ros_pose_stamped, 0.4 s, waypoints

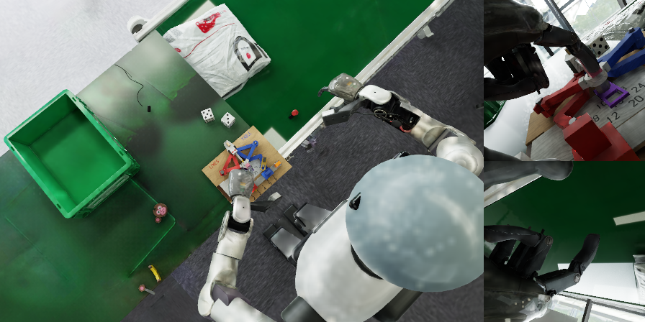R 348 -342 128, 17 18 -97, 98 -1 18, 54, tips 96 90 104, 39 160 136, 15 103 70, -4 109 76, -20 105 68. L 334 69 58, 25 -2 -97, -63 76 -17, 82, tips 101 -88 95, 42 -179 132, 15 -102 70, -3 -112 70, -17 -107 70. Camera 246 168 1236, 14 -12 -98, -68 -73 -1
right_pose: {position: {x: 0.3484, y: -0.3419, z: 0.1279}, orientation: {x: -0.699, y: -0.704, z: -0.125, w: 0.000}}
right_gripper: {position: 0.0536}
right_thumb: {thumb_x: 0.0955, thumb_y: 0.0902, thumb_z: 0.1044}
right_index: {index_x: 0.0395, index_y: 0.1598, index_z: 0.1363}
right_middle: {middle_x: 0.0149, middle_y: 0.1035, middle_z: 0.0699}
right_ring: {ring_x: -0.0036, ring_y: 0.1090, ring_z: 0.0763}
right_little: {little_x: -0.0196, little_y: 0.1047, little_z: 0.0683}
left_pose: {position: {x: 0.3343, y: 0.0690, z: 0.0579}, orientation: {x: -0.342, y: 0.931, z: -0.052, w: 0.113}}
left_gripper: {position: 0.0825}
left_thumb: {thumb_x: 0.1010, thumb_y: -0.0882, thumb_z: 0.0952}
left_index: {index_x: 0.0420, index_y: -0.1793, index_z: 0.1319}
left_middle: {middle_x: 0.0152, middle_y: -0.1015, middle_z: 0.0699}
left_ring: {ring_x: -0.0027, ring_y: -0.1119, ring_z: 0.0701}
left_little: {little_x: -0.0171, little_y: -0.1069, little_z: 0.0700}

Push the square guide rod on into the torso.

right_pose: {position: {x: 0.3484, y: -0.3421, z: 0.1280}, orientation: {x: -0.699, y: -0.704, z: -0.124, w: 0.000}}
right_gripper: {position: 0.0583}
right_thumb: {thumb_x: 0.0955, thumb_y: 0.0904, thumb_z: 0.1044}
right_index: {index_x: 0.0395, index_y: 0.1595, index_z: 0.1363}
left_pose: {position: {x: 0.3269, y: 0.0713, z: 0.0882}, orientation: {x: -0.345, y: 0.930, z: -0.053, w: 0.111}}
left_gripper: {position: 0.0880}
left_thumb: {thumb_x: 0.1009, thumb_y: -0.0884, thumb_z: 0.0952}
left_index: {index_x: 0.0420, index_y: -0.1789, index_z: 0.1320}
left_middle: {middle_x: 0.0152, middle_y: -0.1015, middle_z: 0.0700}
